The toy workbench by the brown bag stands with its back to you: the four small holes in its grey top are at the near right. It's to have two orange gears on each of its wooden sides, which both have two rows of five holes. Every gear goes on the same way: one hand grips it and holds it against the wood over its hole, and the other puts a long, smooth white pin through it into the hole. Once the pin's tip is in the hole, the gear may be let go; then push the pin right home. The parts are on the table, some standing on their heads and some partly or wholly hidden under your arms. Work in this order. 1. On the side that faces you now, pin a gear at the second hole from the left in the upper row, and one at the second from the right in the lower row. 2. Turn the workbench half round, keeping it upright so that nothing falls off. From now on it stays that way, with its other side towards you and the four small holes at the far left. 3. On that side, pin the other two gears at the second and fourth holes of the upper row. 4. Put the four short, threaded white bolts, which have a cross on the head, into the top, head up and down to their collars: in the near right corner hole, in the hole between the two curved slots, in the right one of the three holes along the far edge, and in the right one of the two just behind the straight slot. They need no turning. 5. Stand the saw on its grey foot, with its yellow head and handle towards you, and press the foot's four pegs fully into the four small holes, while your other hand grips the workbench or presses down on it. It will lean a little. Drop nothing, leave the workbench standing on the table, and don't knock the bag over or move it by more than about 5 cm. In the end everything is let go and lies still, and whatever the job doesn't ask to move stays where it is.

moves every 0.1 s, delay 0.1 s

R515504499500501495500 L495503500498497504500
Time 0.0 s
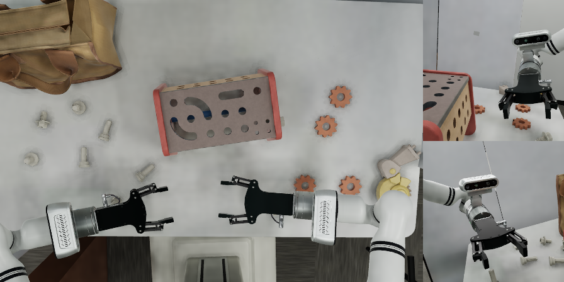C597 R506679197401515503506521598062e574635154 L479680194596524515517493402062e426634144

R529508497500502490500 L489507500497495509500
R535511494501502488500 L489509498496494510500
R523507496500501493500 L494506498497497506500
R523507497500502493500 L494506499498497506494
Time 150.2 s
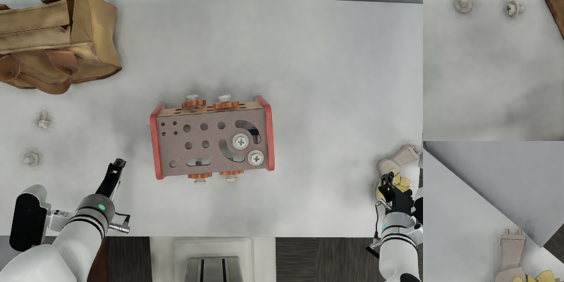C597 R607692202543585531572489431050e614610147 L453673212496598519533483593040e408597176

L468515494504505512500
L470515493503505511500
L470515493503505511500
L469516493504505512500
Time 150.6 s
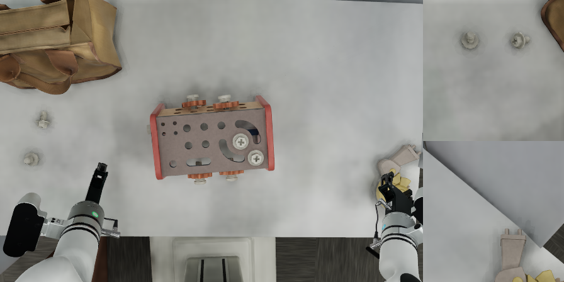C597 R607692202543585531572489431050e614610147 L441679209482595525542485589040e406599173

L471515493503505511500
L472515493503505511500
L470517493503505512500e497515487
L473516492503505511500e497516486
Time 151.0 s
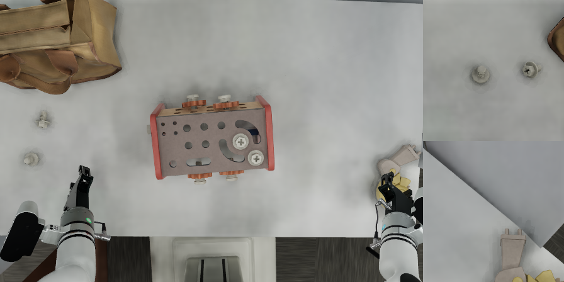C597 R607692202543585531572489431050e614610147 L428686206467589532551488585040e404603170

L473516491503505511500
L472516492503505511500
L474515493502504510500
L485509496501503506500
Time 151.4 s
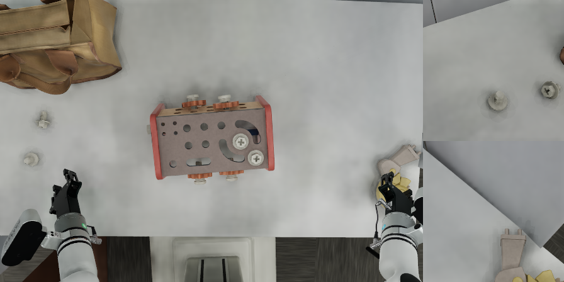C597 R607692202543585531572489431050e614610147 L416692203456581538559494581040e403608165

L488507497501503504495e497509487
L486508497502503505495e497512484
L486509494501501505500
L491507496501502504500
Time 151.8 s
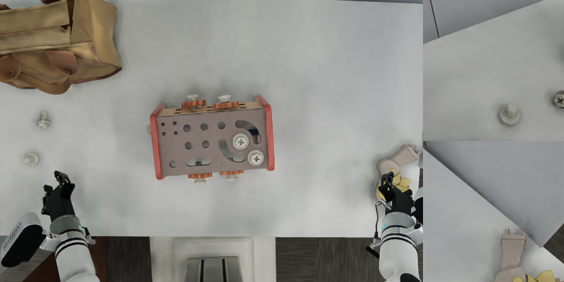C597 R607692202543585531572489431050e614610147 L410696202451577541562497578036e402611160

L492505498501502503500
L493504497500501503500e498509486
L494503498e499510484
L494504496501500502500
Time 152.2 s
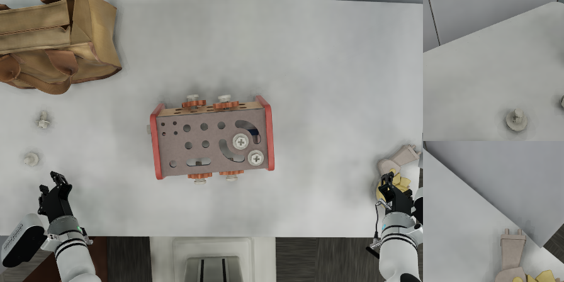C597 R607692202543585531572489431050e614610147 L407697201449574543564499577036e402614157

L494504498
L496504498500501502500
L496502499
L498501499e499505490
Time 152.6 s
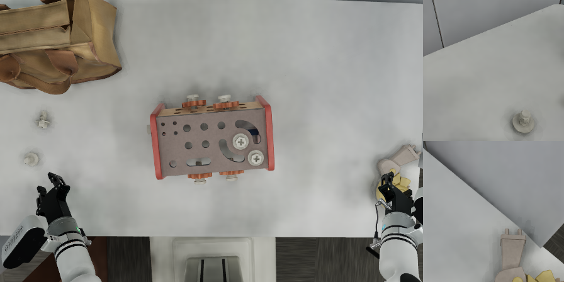C597 R607692202543585531572489431050e614610147 L405699201447573544564500577036e402616154

L498501499e499505490
L499502498
hold
hold
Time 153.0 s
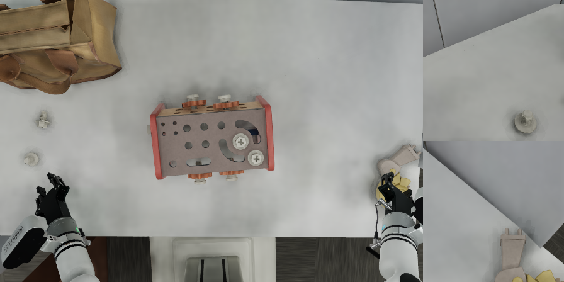C597 R607692202543585531572489431050e614610147 L404699200447572544564500577036e403618152

hold
L491502507506501507500
L483503514511501513500
L484505515511501514500
L485505517511501513500e525525484
L487507515511501512500e526525481
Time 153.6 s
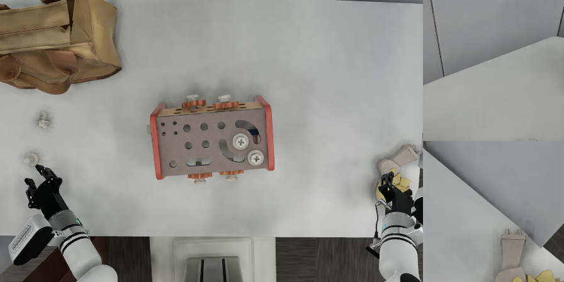C597 R607692202543585531572489431050e614610147 L396700207436554554565501576036e409623150

L488510510509500510500
L494511509506501507500
L497511509504501504500e521512493
L499512506e515509492
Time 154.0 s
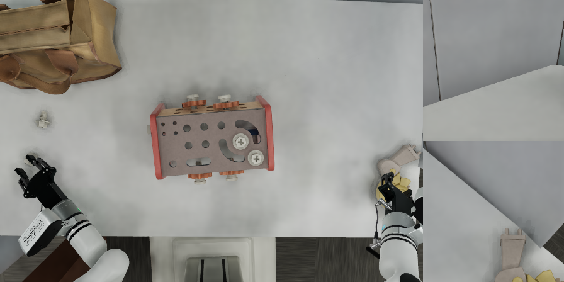C597 R607692202543585531572489431050e614610147 L390703212429538560565500576036e419631146

L500513501
L501507501499500499481
L501502501500500500481
L500500501500500500488
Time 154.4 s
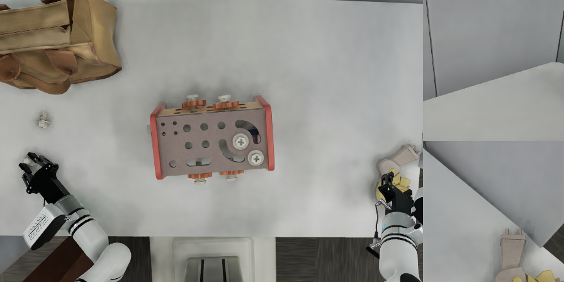C597 R607692202543585531572489431050e614610147 L390707212429537560565500576024e423633145

hold
hold
hold
hold
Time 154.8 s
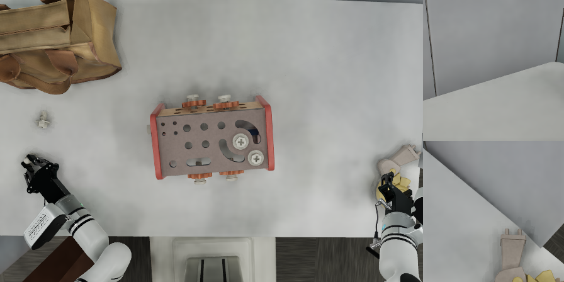C597 R607692202543585531572489431050e614610147 L390707212430537560565501576017e423633145

L500499500500500500483
L500499500500500500483
L499487500500500500489
L499475500500500500489
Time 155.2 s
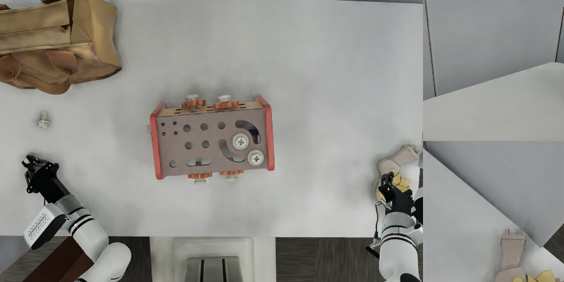C597 R607692202543585531572489431050e614610147 L391706213430538561566500576012e422633145

L495482499501499501489e487497492
L494494498e497501492
L500501498
L503501500
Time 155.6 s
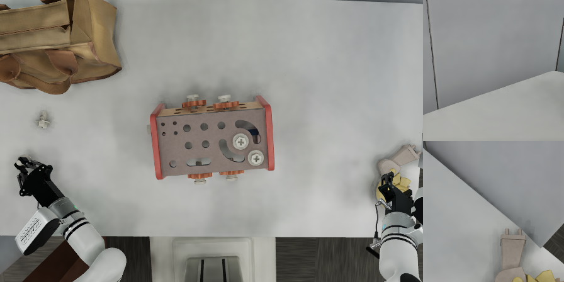C597 R607692202543585531572489431050e614610147 L389700213429537560565501576012e418631143

L503501500
L502501500
hold
hold
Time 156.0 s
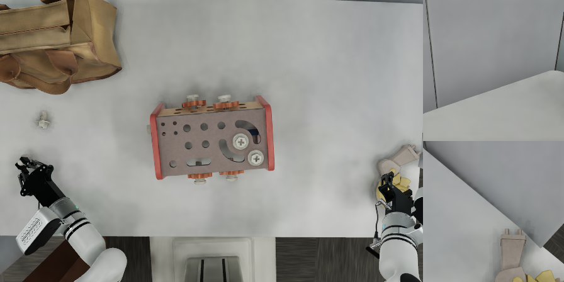C597 R607692202543585531572489431050e614610147 L390700213429537560565500576012e417631143

hold
L508502498498498492490
L514503497496495485490
L511500497496494483490
L510501495496494484490
L511502495496494484490
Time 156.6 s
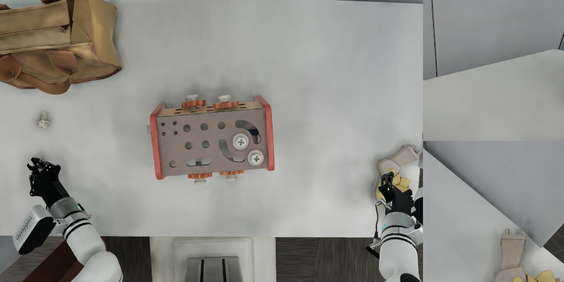C597 R607692202543585531572489431050e614610147 L397702212436555554559491580012e412629142

L513502496496494483490
L513502496496494483490e489494493
L513502495496495483490e490495492
L514504494496495483490
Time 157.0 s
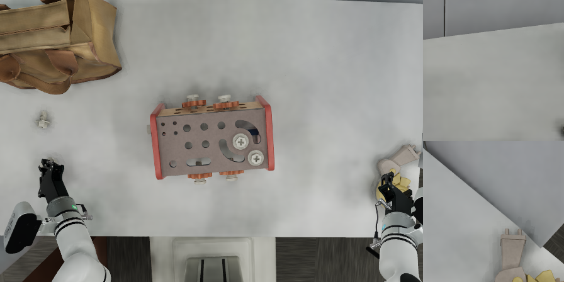C597 R607692202543585531572489431050e614610147 L403702211448572545549481585012e408626141

L513503495495494483490
L514502496495494483490
L515502496496495483490
L516502496496495483490
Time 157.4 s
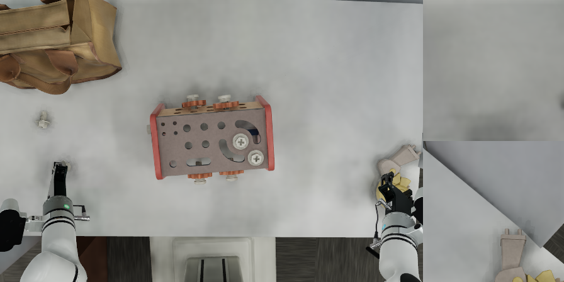C597 R607692202543585531572489431050e614610147 L410704209466587537535476590012e403623140

L514502495495494483490
L515502496496495483490
L514503495496495484490e495496494
L514503494495494483490e496497494
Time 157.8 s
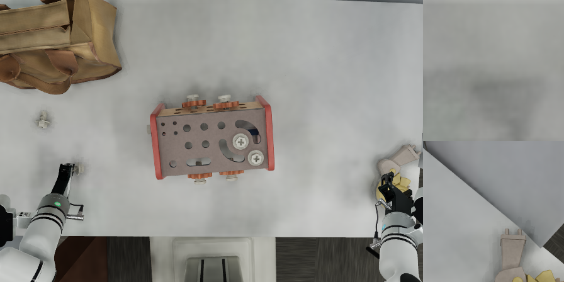C597 R607692202543585531572489431050e614610147 L418704208487595530522474594012e400620139

L516503495495493482490
L515502495495494483490
L515502495496494483490
L515502496496494483490
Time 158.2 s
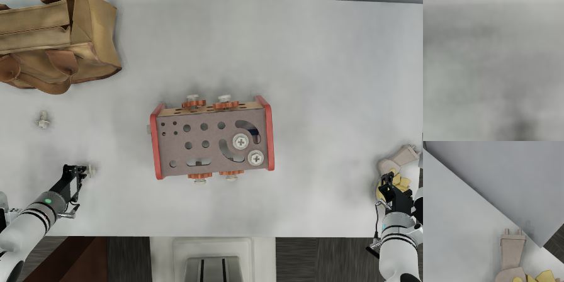C597 R607692202543585531572489431050e614610147 L425705206510597523508476597012e398619138

L515502496495494483490
L516501497495493482490
L517501497496494482490
L519501497496494482490
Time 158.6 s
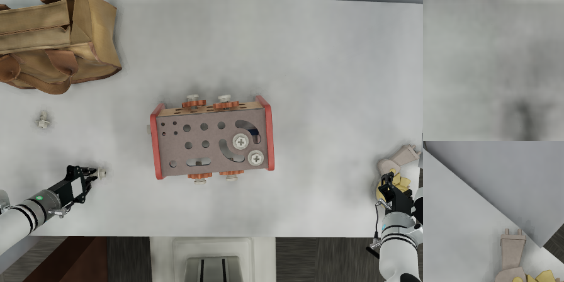C597 R607692202543585531572489431050e614610147 L431706204532593519494482598012e398619137

L519501497496493482490
L520500497495494482490
L520500496495494482490
L520501498496495483490
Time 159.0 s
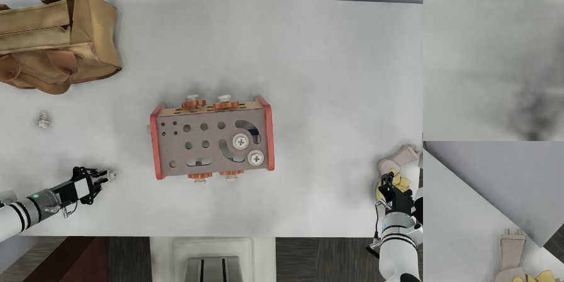C597 R607692202543585531572489431050e614610147 L438707203553583517482491598012e401621139

L518503497496495484490
L514504500497497489490
L510507500498498493490
L506508502500499496490
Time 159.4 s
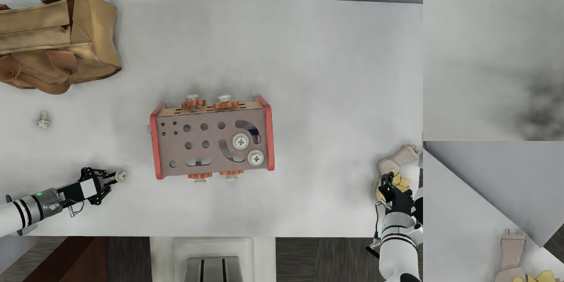C597 R607692202543585531572489431050e614610147 L443709202566573517476499597012e405623144

L504510500
L503505501500500500514
L502500502500500500509
L500500500500500500506
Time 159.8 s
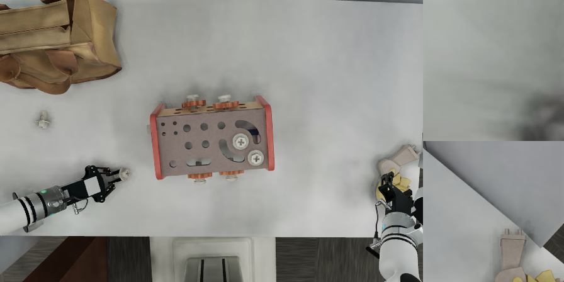C597 R607692202543585531572489431050e614610147 L444712202568571518475500597017e407623148

hold
hold
hold
L500499500500500500515
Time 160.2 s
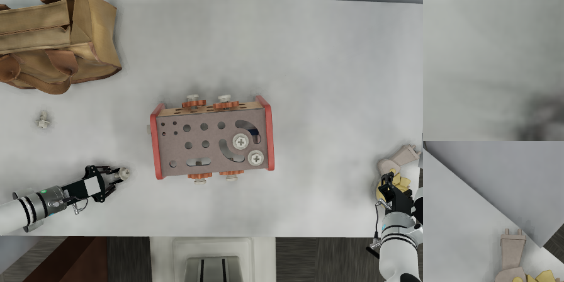C597 R607692202543585531572489431050e614610147 L444712202568571518475500597021e407623147

L500498500500500500515
L495488498500500500509
L491478497
L491486497
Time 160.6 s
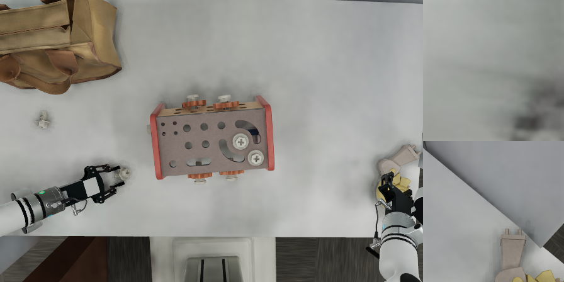C597 R607692202543585531572489431050e614610147 L444708202568571518475500597035e406623146

L495497498
hold
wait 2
L502498501498500508500
L506496502496500516500
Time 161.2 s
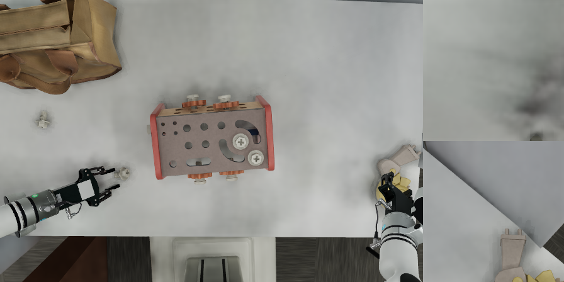C597 R607692202543585531572489431050e614610147 L443706201566573517474501597035e403622143

L508495504497502519500
L505497502496502520500
L506495505497502520505
L506494506497502520505
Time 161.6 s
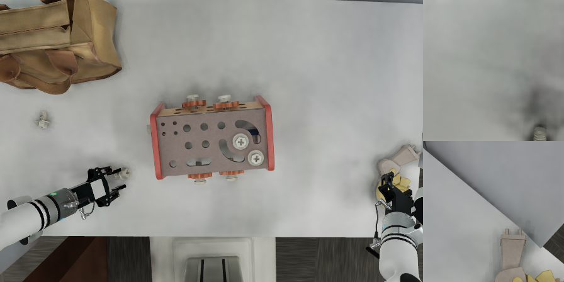C597 R607692202543585531572489431050e614610147 L447704202545589510473502596036e401620143

L507494506497502519505
L509493506497503519500
L512493505496503519500
L513493506496502518500
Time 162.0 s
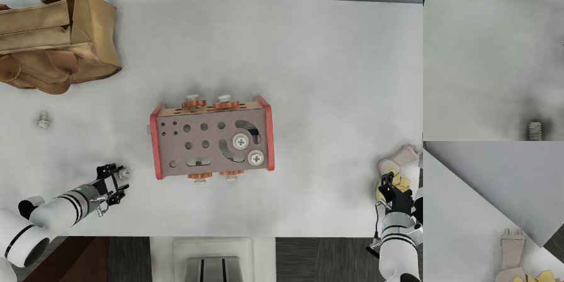C597 R607692202543585531572489431050e614610147 L449702203517598504473501596041e406618155

L513493505496502518500
L513493504496502518500
L514493504496502517505
L513494503497502514505
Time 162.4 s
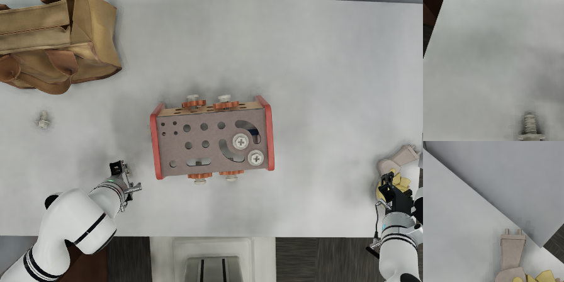C597 R607692202543585531572489431050e614610147 L452700204490599497473500596042e421616171

L512495503497502511500
L507498501498502506500
L507498501499501505500e520499505
L504498500498500508500
